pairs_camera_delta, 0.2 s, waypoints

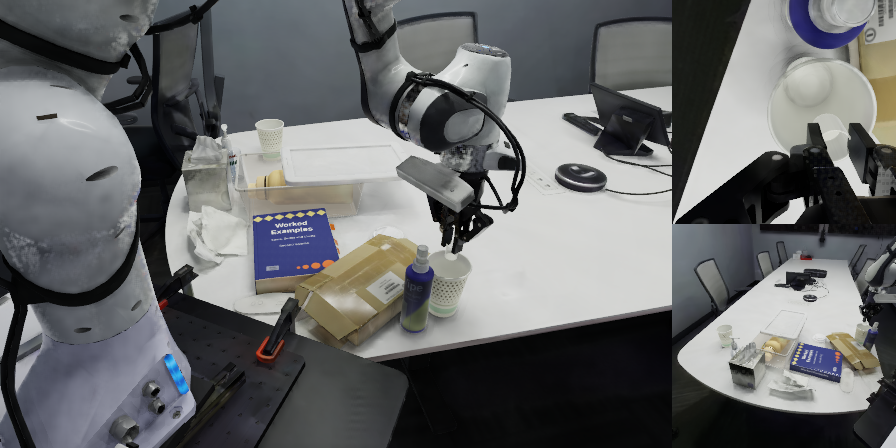R 213 35 850, 0 82 57, -57 -47 67, 22. Camera 674, 0 -82 -57

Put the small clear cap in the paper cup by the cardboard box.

position x=+0 y=+51 z=+32 rotation rx=+0.0 ry=+1.0 rz=+0.3 grip=-22
